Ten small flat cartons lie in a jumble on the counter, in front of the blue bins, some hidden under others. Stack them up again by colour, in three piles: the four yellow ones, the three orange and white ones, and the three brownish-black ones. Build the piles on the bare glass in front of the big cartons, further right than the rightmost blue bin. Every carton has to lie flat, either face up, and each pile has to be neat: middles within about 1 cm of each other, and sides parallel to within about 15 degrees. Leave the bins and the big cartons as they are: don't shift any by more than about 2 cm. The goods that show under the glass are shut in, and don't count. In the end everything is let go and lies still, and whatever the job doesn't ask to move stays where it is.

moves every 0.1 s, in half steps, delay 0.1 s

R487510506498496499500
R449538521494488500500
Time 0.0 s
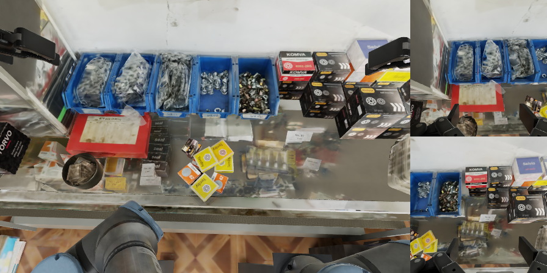C562 R588577328502589546600500495088 L424575336505587548600499492088

R389580539485474501500
R320630552477458500500
R339616542478462500500
R290654530473450498500
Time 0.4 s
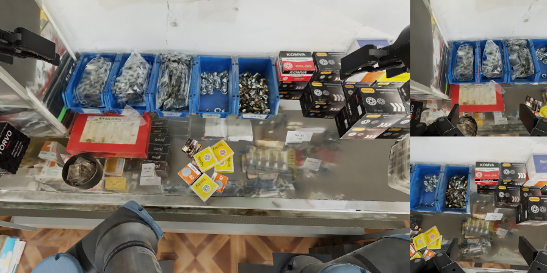C562 R577585332498591542600500505088 L424575336505587548600499492088

R247688501468440494500
R289658493474450495500
R257688459469440491500
R321640458477456493500
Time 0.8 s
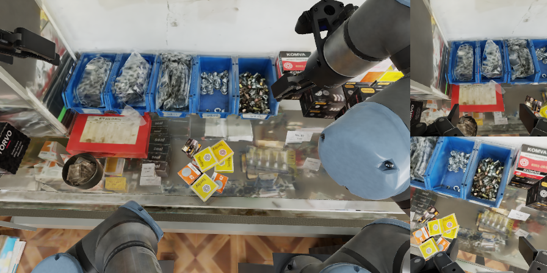C562 R551604334491595529597501526088 L424575336505587548600499492088

R296670423472446489500
R350628433479460492500
R329658397475450486500
R330672367474446484500
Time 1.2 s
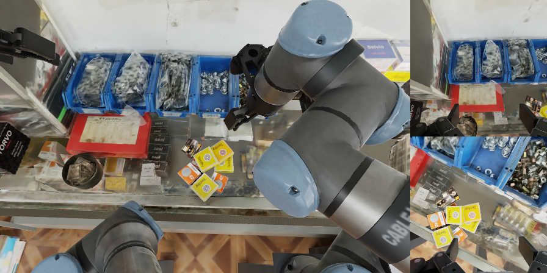C562 R528623327490598517589501545088 L424575336505587548600499492088

R365640387480456486500
R377642372480454484500
R401626377482460485500
R424604394486466486500
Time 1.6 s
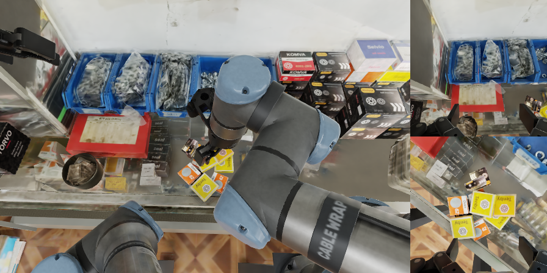C562 R510641313494600506578501562088 L424575336505587548600499492088

R450572423491476490500
R471544453494486493500
R486524474497492497500
R494512487
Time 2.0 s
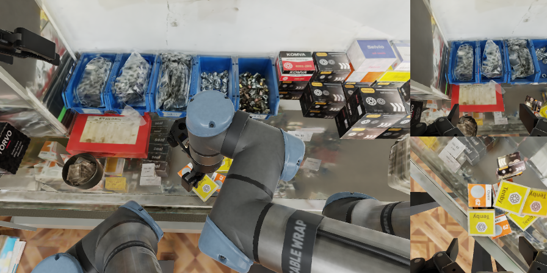C562 R503651303498600501571500571088 L424575336505587548600499492088

R498506495
R499502497
hold
hold
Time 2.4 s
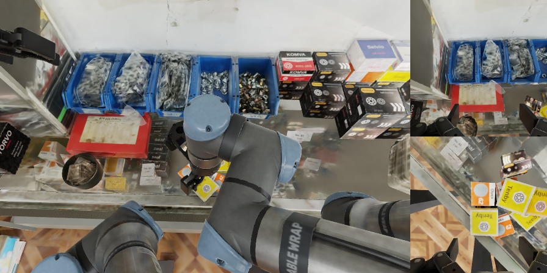C562 R502652302499600501570501571088 L424575336505587548600499492088

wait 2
R500512500
R500524500
R497536501
R497542501
R497546501498502499500
R498544499
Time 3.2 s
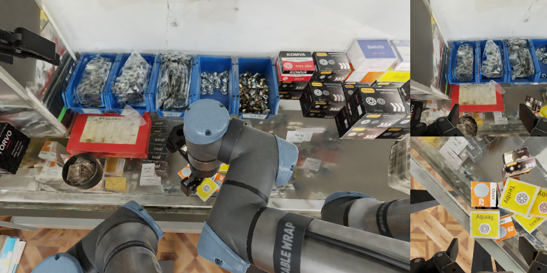C562 R502655302498600501570501572088 L424575336505587548600499492088

R498546499
R500546500
R499548502501502498500
R497550501
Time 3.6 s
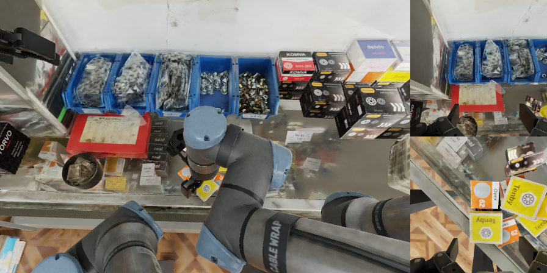C562 R501661302499600500570501571088 L424575336505587548600499492088

R497550501
R497546501
R500546500
R500546500
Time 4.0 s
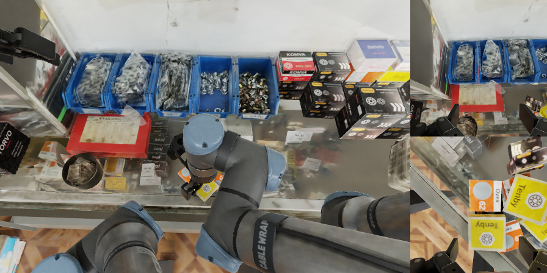C562 R501667302499600500571500571088 L424575336505587548600499492088

R500548500
R500548500
R500540500
R500532500
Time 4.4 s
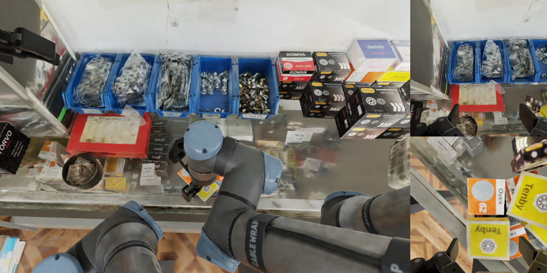C562 R501672302499600500571500571088 L424575336505587548600499492088

R500520500499500497460
R500510500499500497460
R500504500498500499460
R499498502
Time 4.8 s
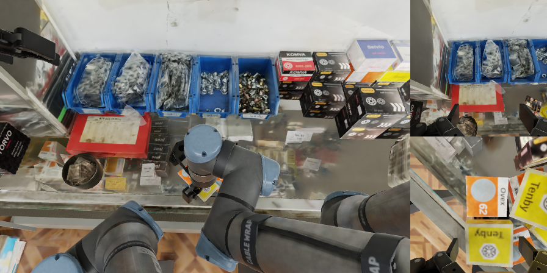C562 R501675302500600500571500571080 L424575336505587548600499492088

R499496502500500500460
R499494502500500500460
R499482502500500500460
R499470502502500501460
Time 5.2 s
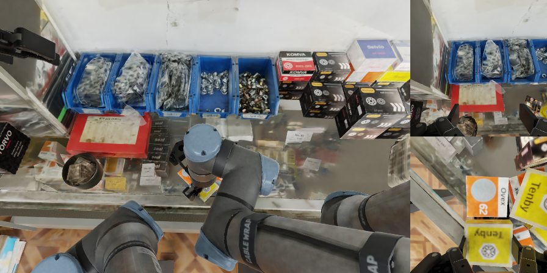C562 R501675302500600499571500571064 L424575336505587548600499492088

R499460502
R499454502
R499460502
R499458502
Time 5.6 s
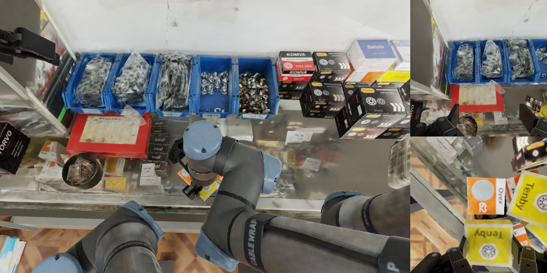C562 R501671302500600500570500571064 L424575336505587548600499492088

R499456502
R499454502
R499450502
R500458500
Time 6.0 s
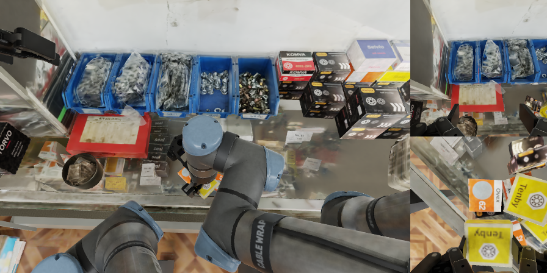C562 R501666302500600500570500571064 L424575336505587548600499492088

R500470500
R500480500
R497488501
R497494501
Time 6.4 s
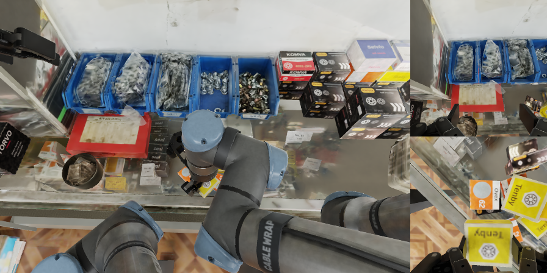C562 R501663302500600500570500571064 L424575336505587548600499492088

R497496501
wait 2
R506498507500502500490
R523502519500506500490
R551504541500514500490
R587508565500522500490
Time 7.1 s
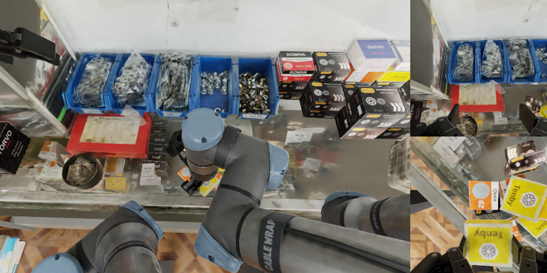C562 R502662303500600500571500570064 L424575336505587548600499492088

R626514584500530500490
R666518597500538500490
R703520602500544500490
R735522595500550500490
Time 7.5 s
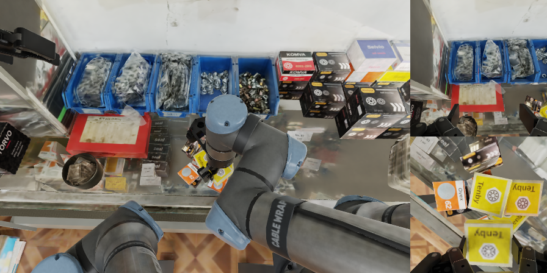C562 R515663312500600500579500562063 L424575336505587548600499492088

R690518570498540499490
R708520555498542499490
R725520538498546499490
R755524522500552500490
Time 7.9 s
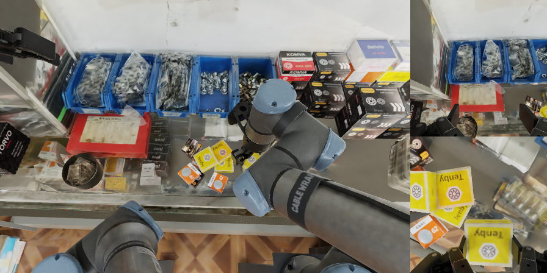C562 R540665322500600500589500546063 L424575336505587548600499492088

R706520509500542500490
R715520491500544500490
R718520473500544500490
R726520455500548500490
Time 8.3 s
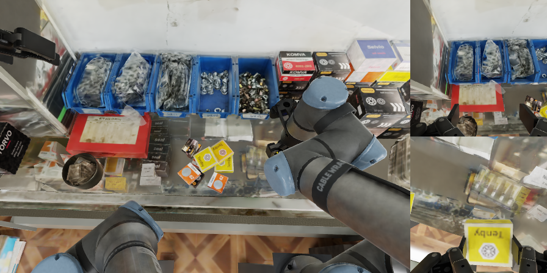C562 R567667325500600500596500528064 L424575336505587548600499492088

R727520438500548500490
R710518425500546500490
R681516423500540500490
R645514427500534500490
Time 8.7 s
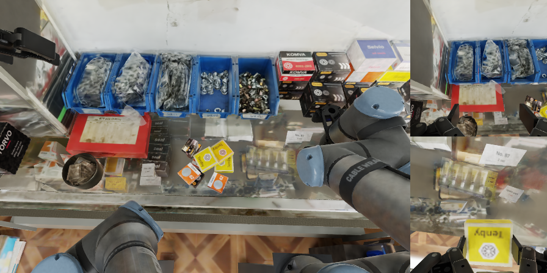C562 R594669319500600500600500509064 L424575336505587548600499492088

R603512443500524500490
R566508461500516500490
R537506476500510500490
R518504486
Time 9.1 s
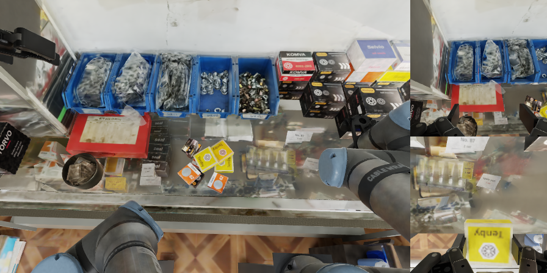C562 R608671312500600500600500497064 L424575336505587548600499492088

R510504491
R504502495
R501502496
hold
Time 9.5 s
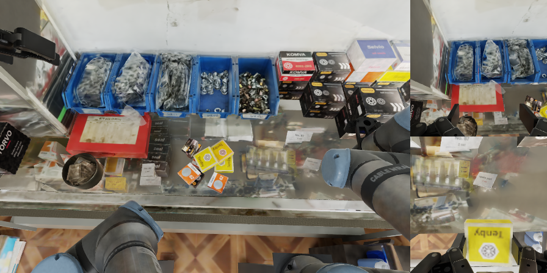C562 R610671311500600500600500495064 L424575336505587548600499492088

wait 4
R500512500
R500524500
R500536500
R500544500
R500534500
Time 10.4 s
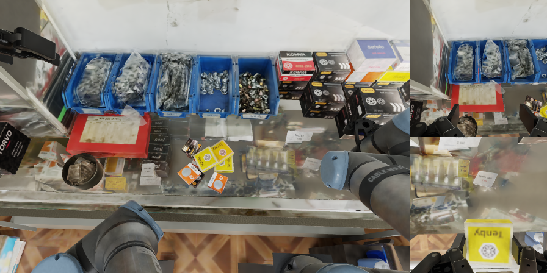C562 R610673310500600500600500495064 L424575336505587548600499492088

R500530500
R500524500
R500518500500500500517
R500514500500500500517
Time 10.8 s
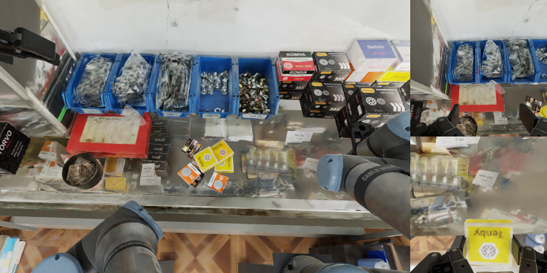C562 R610677310500600500600500495064 L424575336505587548600499492088

R500508500500500500517
R500506500497500501517
R500502500497500501512
hold
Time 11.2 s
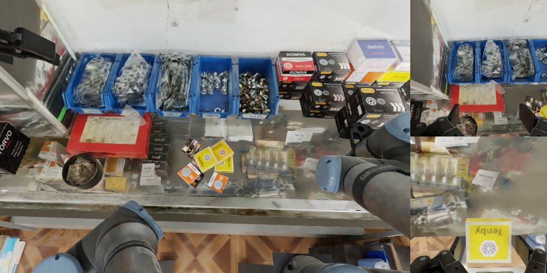C562 R610678310500600500600500495080 L424575336505587548600499492088

R500488500
R500476500
R500464500
R499464502
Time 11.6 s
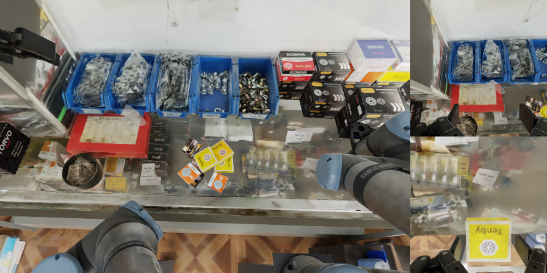C562 R610678310500600499600500495080 L424575336505587548600499492088

R499460502503500499508
R499458502503500499508
R500454500503500499508
R500452500500500500508
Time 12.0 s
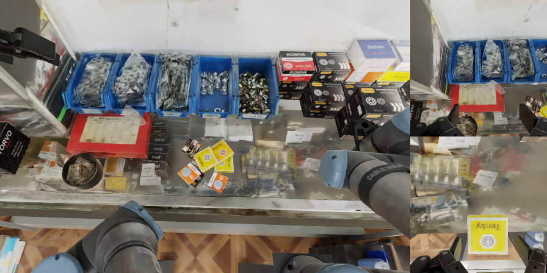C562 R610673310500600500600500495084 L424575336505587548600499492088

R500456500
R500466500
R500478500
R500486500
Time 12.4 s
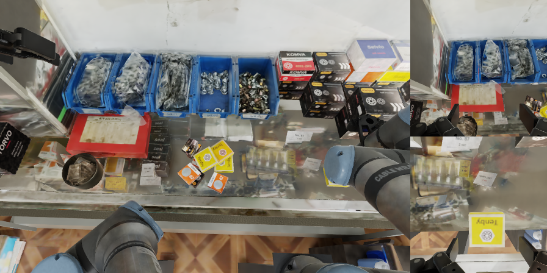C562 R610668310500600499600500495088 L424575336505587548600499492088

R502492501
R501496503
hold
hold
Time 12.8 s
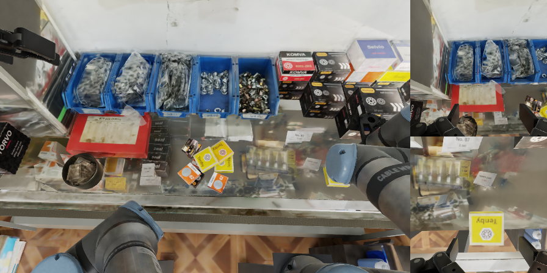C562 R610667310500600499600500495088 L424575336505587548600499492088

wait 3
R497500501
R494500504501502498500
R485498511501504498500
R476498519501508498500
R467498526499512497500
R455496534500518496500
R445496543500522496500
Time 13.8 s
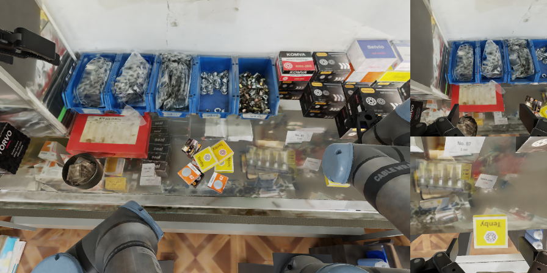C562 R607666313501600500600499492088 L424575336505587548600499492088

R433494547500526496500
R422494554500528494500
R410494556500530494500
R399492558502534494500
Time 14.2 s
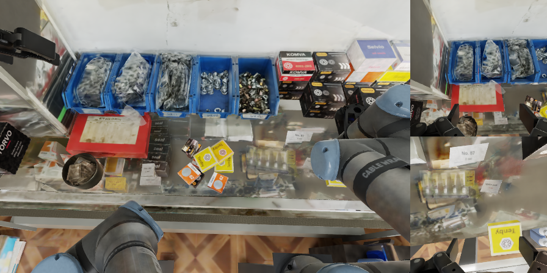C562 R600666318503600500598497482088 L424575336505587548600499492088

R388492558503536493500
R378492557503538493500
R367490552505540493500
R358490549505542493500
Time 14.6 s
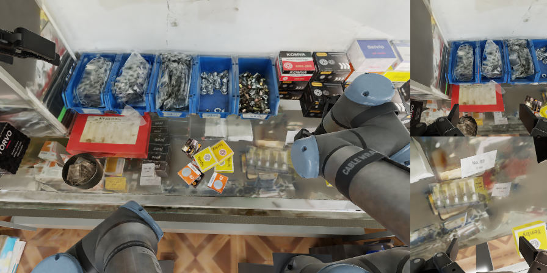C562 R587664326505600500595495468088 L424575336505587548600499492088

R351490544507544492500
R343490537509544493500
R339490531511544493500
R333490522511544493500
